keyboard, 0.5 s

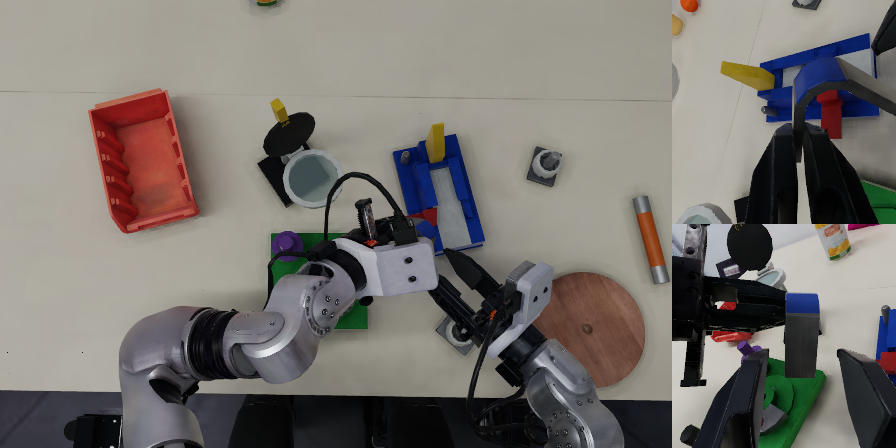R 114 713 110, -66 15 74, 69 51 51, 39. L 69 715 156, 58 61 55, 23 53 -82, 5. Camera 851, 0 98 21, 100 0 0

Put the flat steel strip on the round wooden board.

R> a9 f3 w11 L> x5
